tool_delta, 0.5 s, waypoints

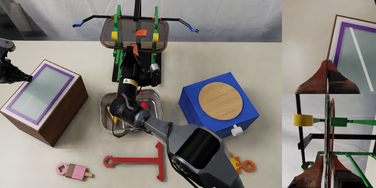R -20 614 524, 11 1 99, 1 100 -2, 14. L -390 658 447, 11 91 40, 97 0 -25, 0. Camera 849, 0 86 50, 100 0 0

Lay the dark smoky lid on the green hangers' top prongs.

R503506500501501501526 L500500500
